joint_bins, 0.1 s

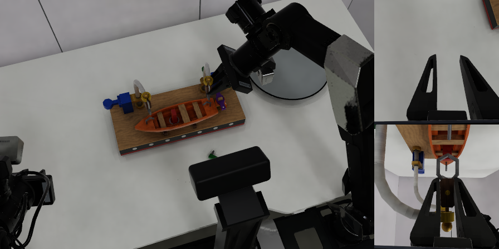R joints 23 119 -110 59 38 121, 330 -80 151, 1 68 -74, -100 1 0, 17. L joints -6 63 -57 38 -6 6, 224 303 185, 69 -17 -71, -23 -97 0, 29. Camera -105 101 902, 43 -13 -89, -28 -96 0

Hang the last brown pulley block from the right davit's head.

128 127 133 124 128 128 0 128 128 128 128 128 128 76
